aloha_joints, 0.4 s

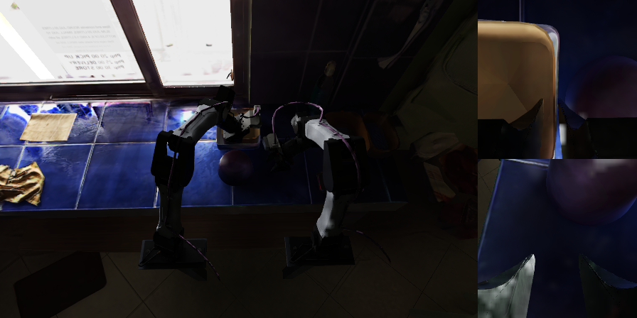R joints 7 108 71 -62 -54 -99, 291 -95 81, -19 80 -57, 98 22 -2, 47. L joints -22 121 98 -47 32 61, 408 16 90, 7 -60 -80, -100 -4 -5, 15. Camera -175 18 983, 48 0 -88, -2 -100 -1
[-0.386, 2.107, 1.705, -0.826, 0.556, 1.062, 0.17, 0.125, 1.884, 1.238, -1.074, -0.949, -1.734, 0.54]

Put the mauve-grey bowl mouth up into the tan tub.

[-0.387, 2.091, 1.824, -0.955, 0.558, 1.061, 0.23, 0.125, 1.884, 1.238, -1.074, -0.949, -1.734, 0.55]
